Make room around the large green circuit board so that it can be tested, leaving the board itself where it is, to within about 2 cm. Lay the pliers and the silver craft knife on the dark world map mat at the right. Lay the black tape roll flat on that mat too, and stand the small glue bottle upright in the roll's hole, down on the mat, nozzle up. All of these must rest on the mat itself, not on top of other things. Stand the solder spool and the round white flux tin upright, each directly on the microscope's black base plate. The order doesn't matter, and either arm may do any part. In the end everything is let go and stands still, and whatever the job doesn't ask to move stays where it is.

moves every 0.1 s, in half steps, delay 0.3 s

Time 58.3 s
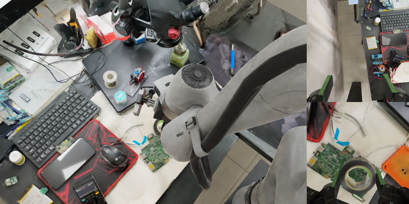C563 R507729341483598504525500597069e568578290 L415648243464588531570503572091e509604126

R556500544498512499490
R557500543498512499490
R559500539500512500490
R560500537500512500490
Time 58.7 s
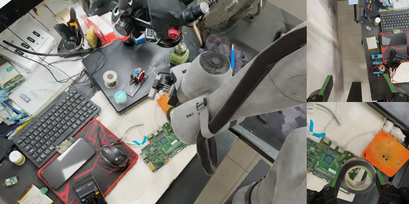C563 R518729351483598506534500594069e571578291 L415648243464588531570503572091e509604126

R562500534500512500490
R562498534500512500490
R563498530500512500490
R565498526500512500490
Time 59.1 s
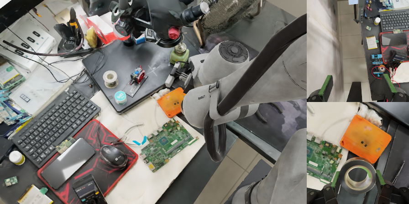C563 R529729358484598507542500591069e574578292 L415648243464588531570503572091e509604126

R566500524500512500490
R565500526500514500490
R563500530500514500490
R562500532498512499490
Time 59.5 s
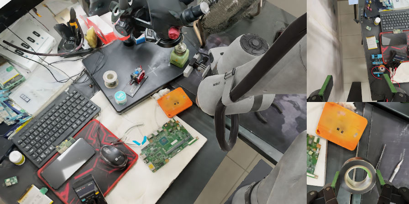C563 R544729365485598509552500585069e577578292 L415648243464588531570503572091e509604126

R561502535499512497490
R561502540499512497490
R558502541500512500490
R556500542500512500490
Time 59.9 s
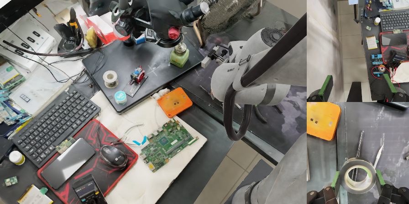C563 R556729371486598511561500579069e578578293 L415648243464588531570503572091e509604126

R554500545500512500490
R554502545498514499490
R551502551498514499490
R549502550498512499490
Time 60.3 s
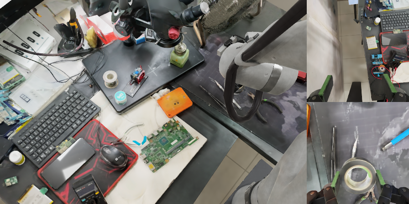C563 R568729380487598512569500573069e573579298 L415648243464588531570503572091e509604126

R552506549500512500490
R550508548500514500490
R528508529500508500490
R520516523500506500490e486516533
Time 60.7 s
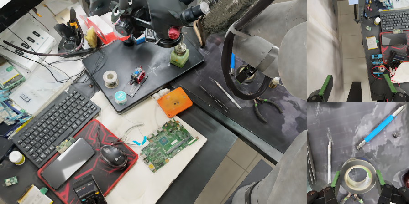C563 R578729389489599513575500566069e564581305 L415648243464588531570503572091e509604126

R523522522500508500490e489520537
R536524528500508500490
R516526518
R503524508
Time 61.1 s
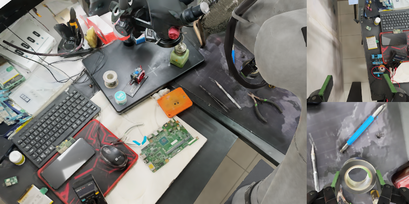C563 R585732396490598514580500559069e558586313 L415648243464588531570503572091e509604126

R504524500
R506518505
R506514505
R505514503
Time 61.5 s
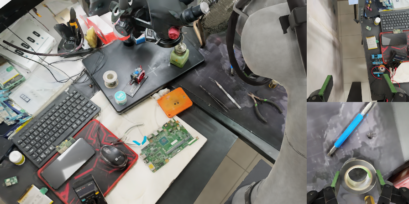C563 R587737398489598514581501558069e556589319 L415648243464588531570503572091e509604126

R504516502
R504516502
R504512502
R504506502
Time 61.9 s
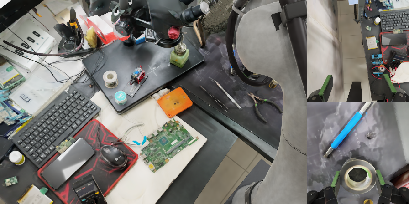C563 R587739398489598514581501558069e555591321 L415648243464588531570503572091e509604126

hold
hold
hold
hold
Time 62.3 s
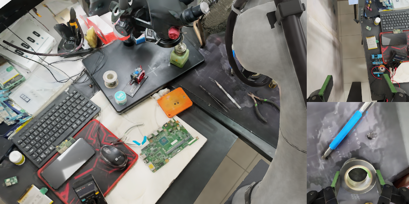C563 R587741398489598514581500558069e555592323 L415648243464588531570503572091e509604126

hold
R500500500500500500517
R500498500500500500517
R501498498500500500517
R501498498500500500512
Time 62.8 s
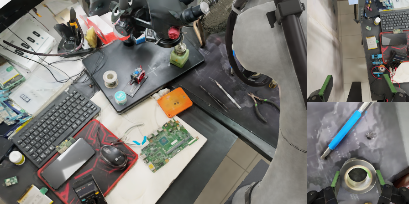C563 R587741398489598514581500558069e555592323 L415648243464588531570503572091e509604126

R501474498
R501452498
R503432493496500498492
R510434483493500497492
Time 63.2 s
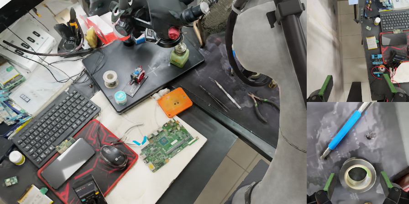C563 R588740399490598514581500558086e556591321 L415648243464588531570503572091e509604126

R524442474490502493482
R529446467488504492489
R538466462487504494478
R534484465491502496488
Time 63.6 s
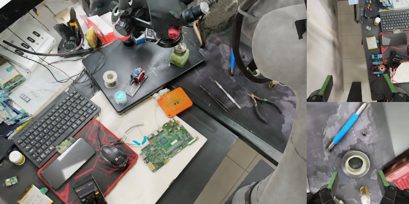C563 R590728397492599512581500558077e560585312 L415648243464588531570503572091e509604126

R532496471494502495489
R520496476494500495492
R515494483495500497494
R517496484496502498495e528496487
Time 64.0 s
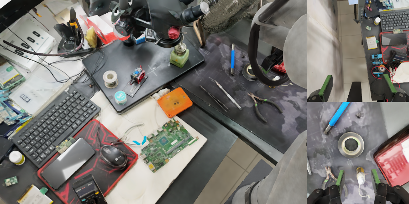C563 R598722390497600505583500556054e568581304 L415648243464588531570503572091e509604126

R512498488e528496487
R507500490498500499500
R509498491496500498494
R510498489496500498494
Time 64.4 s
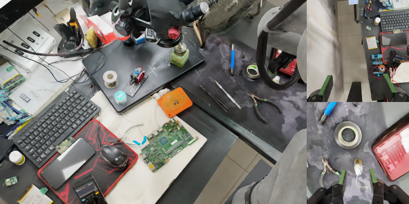C563 R601721387499600502583500556048e571580302 L415648243464588531570503572091e509604126

R510496489496502498500
R507498490
R502498496
R498500499
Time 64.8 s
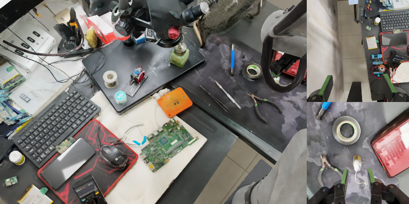C563 R604720385500600501583500556042e574580300 L415648243464588531570503572091e509604126

hold
hold
hold
R499520497
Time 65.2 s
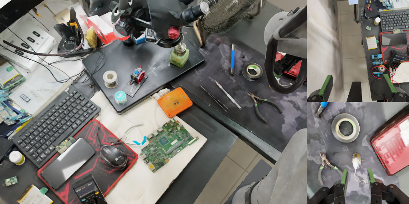C563 R604720385500600500583500555042e573580302 L415648243464588531570503572091e509604126

R499540497
R500552500
R496548503
R500530504
R502530501
R496524503
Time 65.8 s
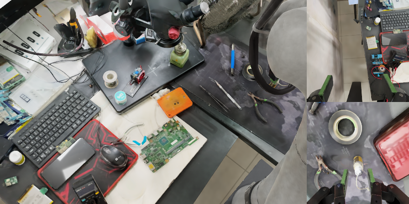C563 R603729384501600499583500555042e562584310 L415648243464588531570503572091e509604126

R498516504
R503506504500500500460
R504502502500500500460
R502502501500498500461
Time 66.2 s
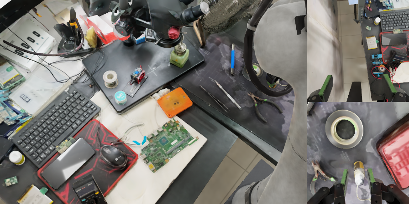C563 R603734384500600500583500555042e560586315 L415648243464588531570503572091e509604126

R500502500500498500471
R500502500502500501480
R500502500502500501482
R500492500500500500482
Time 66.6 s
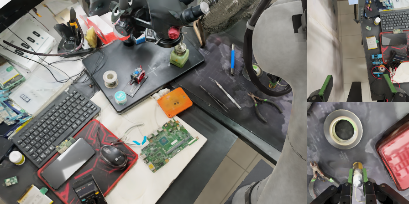C563 R603734385500600500583500556018e560587315 L415648243464588531570503572091e509604126

R498484499500500500482
R498470499
R497460496
R500452496
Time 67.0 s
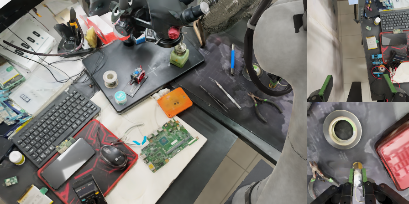C563 R604733385501600500583500556018e561585313 L415648243464588531570503572091e509604126

R497450496
R499470497
R498492495
R502504496
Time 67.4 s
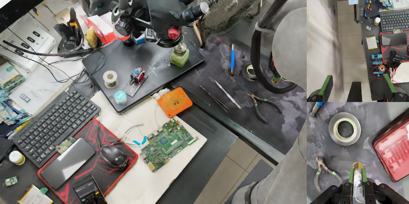C563 R604724385500600500583499556018e565582307 L415648243464588531570503572091e509604126

hold
hold
hold
hold
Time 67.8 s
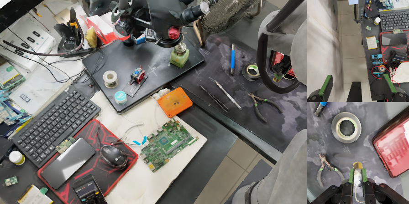C563 R603723385500600500583500555018e569581303 L415648243464588531570503572091e509604126

R485502513
R470502526
R456502537
R453502540
R454502540
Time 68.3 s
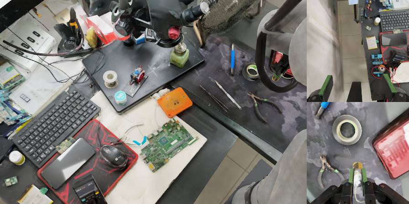C563 R601723387500600501583500556018e566581305 L415648243464588531570503572091e509604126

R458504538
R475502521
R484516515
R489526510
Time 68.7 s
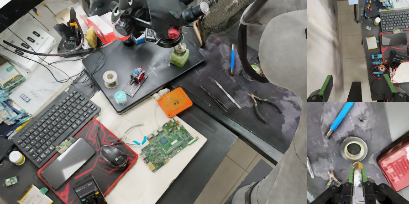C563 R591724395500600500583500556018e559584310 L415648243464588531570503572091e509604126

R488530512
R491524509
R498518504
R504516502
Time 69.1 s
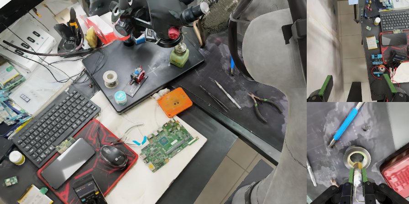C563 R588728398501600500583500556018e555587314 L415648243464588531570503572091e509604126

R501516503
R498512504
R499510502
R499512502
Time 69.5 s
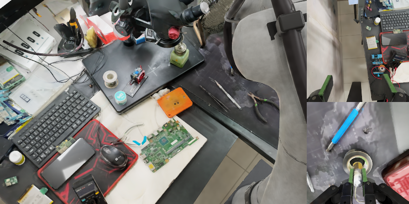C563 R588732398500600500583500556018e553589317 L415648243464588531570503572091e509604126

R499514502
R501510503
hold
hold
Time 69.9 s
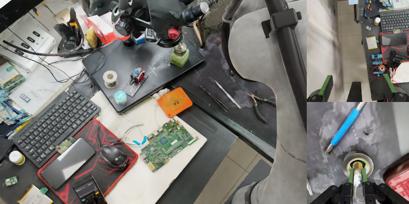C563 R588734398500600500583500556018e552590318 L415648243464588531570503572091e509604126

hold
hold
R498500499500500500520
R498500499500500500520
R498498499500500500520
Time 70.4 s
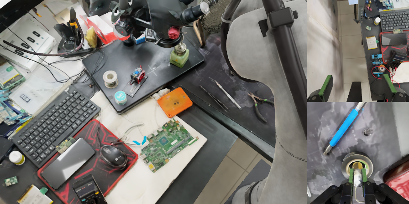C563 R588734398500600500583500556018e551591319 L415648243464588531570503572091e509604126

R500496500500500500512
R502474501
R500450500
R496422498
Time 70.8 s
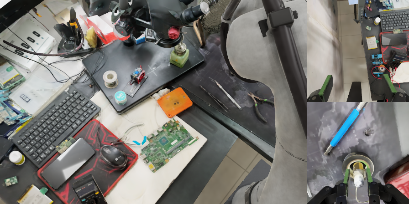C563 R588734398500600500583500556038e552590318 L415648243464588531570503572091e509604126

R498410495
R501414494498500499520
R499420493498500499520
R501444494498500499530
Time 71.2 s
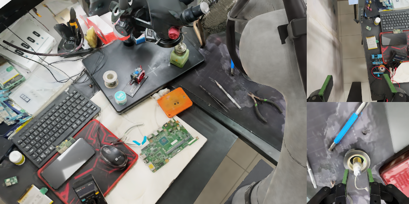C563 R588721399500600501583500556038e559585310 L415648243464588531570503572091e509604126

R499460493499502502521
R503482495498502499512e561496478
R499494497e519500493
R501504498
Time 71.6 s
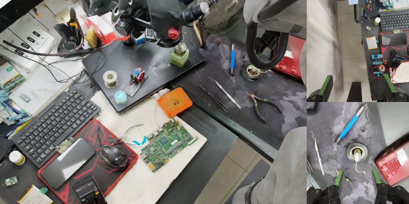C563 R588708398500600500583500556067e572580300 L415648243464588531570503572091e509604126

R495502502
hold
R505500498
hold
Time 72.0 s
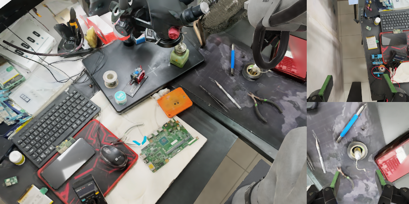C563 R587708398501600500583499555071e578579298 L415648243464588531570503572091e509604126

hold
hold
hold
hold
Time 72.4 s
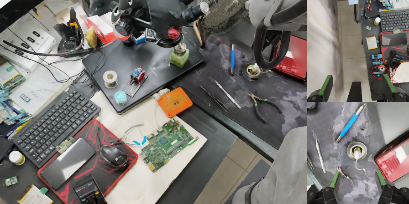C563 R588708398500600500583500555071e578579298 L415648243464588531570503572091e509604126

hold
hold
hold
hold
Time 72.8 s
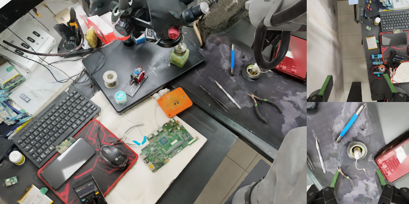C563 R588708398500600500583500555071e578579298 L415648243464588531570503572091e509604126

hold
hold
hold
hold
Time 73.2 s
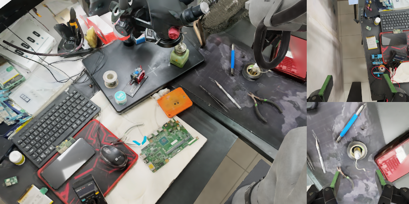C563 R588708398500600500583500555071e578579298 L415648243464588531570503572091e509604126

hold
hold
hold
hold
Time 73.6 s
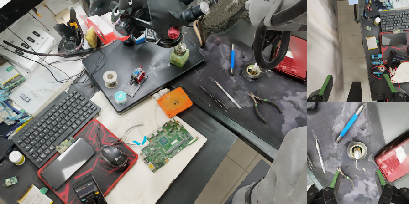C563 R588708398500600500583500555071e578579298 L415648243464588531570503572091e509604126

done
